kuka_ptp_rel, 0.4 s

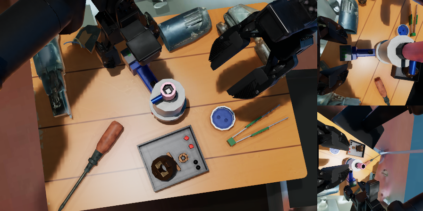R joints -66 -44 72 -87 -24 0 82, 402 -73 239, -40 57 -72, 82 58 1, 43. L joints -73 18 -100 -44 -3 -25 -68, 491 105 58, -17 -12 -98, -60 80 1, 62. Camera 192 28 1016, 19 1 -98, 7 -100 0

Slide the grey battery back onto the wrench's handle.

R: GRIP(43.7)
L: PTP_REL {A1 -4.40, A2 12.71, A3 0.94, A4 -21.67, A5 1.42, A6 8.42, A7 -3.83}
L: GRIP(63.3)
